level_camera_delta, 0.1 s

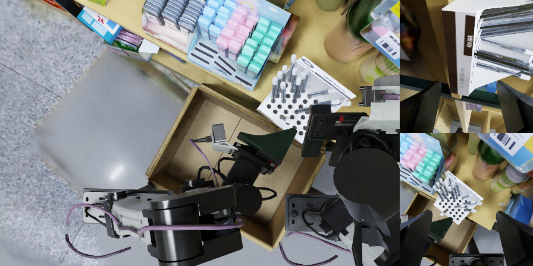R 161 557 47, 2 54 84, 100 -2 -1, 87. L 107 840 19, 51 23 83, 10 -97 20, 76. Camera 872, -9 100 3, 100 9 0

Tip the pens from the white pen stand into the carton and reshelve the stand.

R500500500 L517511516499502504499
